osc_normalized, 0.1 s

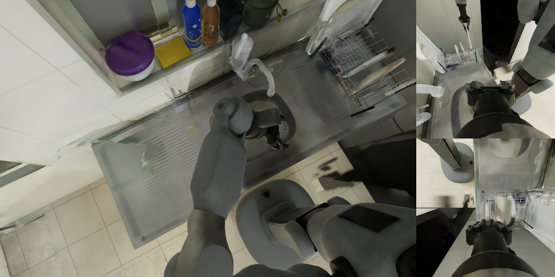R 346 -539 313, 0 -16 -99, 100 0 0, 14. L 388 14 312, -29 -66 -69, -91 41 0, 85. Camera 362 340 1076, 17 -10 -98, -46 -89 1

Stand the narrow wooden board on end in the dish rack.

[0.011, -0.004, -0.060, -0.002, -0.009, 0.000, 1.00, 0.000, 0.000, 0.000, 0.000, 0.000, 0.000, -0.69]
